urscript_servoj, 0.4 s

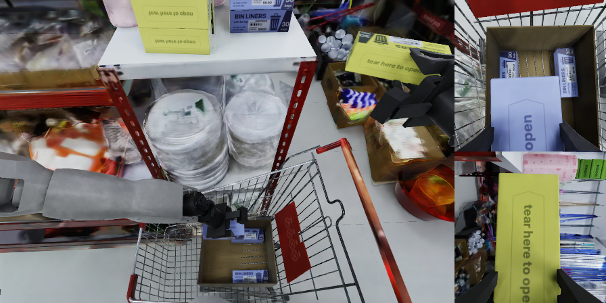R joints -86 -65 90 133 2 -39 -2, 560 -79 39, 87 49 -1, 1 0 100, 46. L joints 44 65 -94 -112 39 26 11, 371 161 -504, 16 -49 -86, -95 -32 0, 47. Torso joints -311. Base. Head 21 53. Camera 134 79 254, 56 22 -80, 36 -93 -1
servoj([-1.4986, -1.1431, 1.5662, 2.3294, 0.0406, -0.6762, -0.0281]) # right
rq_move(124) # right
servoj([0.7725, 1.1266, -1.6389, -1.9483, 0.6763, 0.4558, 0.1927]) # left
rq_move(123) # left
set_torso([-0.311])
set_base([0.000, 0.000, 0.0000])
set_head([0.3698, 0.9169])

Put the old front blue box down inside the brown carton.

rq_move(174) # right
servoj([0.6512, 1.0616, -1.6085, -1.8384, 0.6253, 0.4022, 0.1695]) # left
rq_move(174) # left
set_base([0.000, 0.000, 0.0007])
